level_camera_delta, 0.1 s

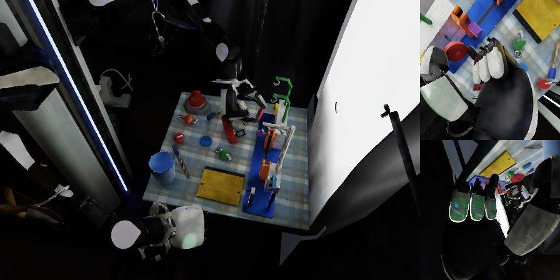R -93 702 300, -16 45 88, -93 -36 2, 65, tips 47 123 71, 58 37 85, 27 85 -4, 45 78 -12, 57 81 -32. L 171 709 655, 84 53 6, -44 75 -50, 41, tips 36 -106 74, 40 -42 81, 18 -76 6, 34 -76 -8, 48 -75 -21. Camera 815, 0 79 61, 100 0 0

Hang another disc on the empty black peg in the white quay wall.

R500500500500500500506t500499500i500500500 L513510497504502490485t500500500
